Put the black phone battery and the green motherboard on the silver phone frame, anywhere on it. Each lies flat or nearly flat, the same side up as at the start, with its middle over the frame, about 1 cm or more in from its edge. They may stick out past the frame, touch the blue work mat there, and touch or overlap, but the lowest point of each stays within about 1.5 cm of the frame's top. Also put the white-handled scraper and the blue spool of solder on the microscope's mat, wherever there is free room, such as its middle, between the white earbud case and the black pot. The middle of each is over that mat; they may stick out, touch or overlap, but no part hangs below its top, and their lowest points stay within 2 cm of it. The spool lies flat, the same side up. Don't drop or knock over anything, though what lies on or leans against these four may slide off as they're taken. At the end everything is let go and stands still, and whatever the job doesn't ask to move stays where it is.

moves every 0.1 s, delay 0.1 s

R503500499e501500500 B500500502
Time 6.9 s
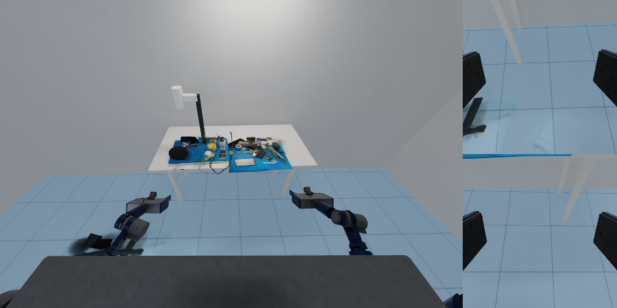C543 R597682369500565576600498502086e600635238 L402688363498569572600502501087e400635235 E500543

R513503493497501500500e505500499
R524503487493503500500e509499500
R533502482491504500500e513499501
R539500477490504501500e516498501
R542496473489504501500e518497501
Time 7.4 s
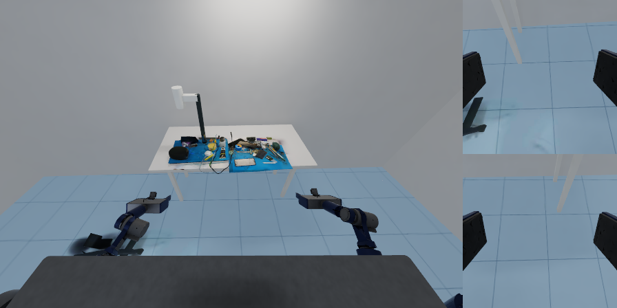C543 R609683363503574567600499497086e604635239 L402688363498569572600502501087e400635235 E500543

R543492469488505501500e520497502
R541489465487505501500e521496502
R538485462487504501500e522495502
R533482462488503501500e522495502
R528481462489503501500e521494502
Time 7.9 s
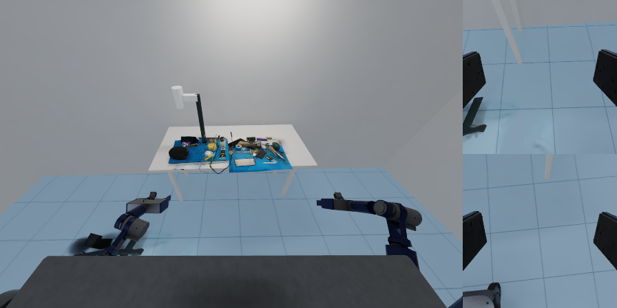C543 R629676345505587548599500490086e614633241 L402688363498569572600502501087e400635235 E500543

R524480464490502501500e519494501
R519481467491501501500e517494501
R514484472493501501500e514495501
R510488478495501500500e510496500
R506493486497501500500e507497499
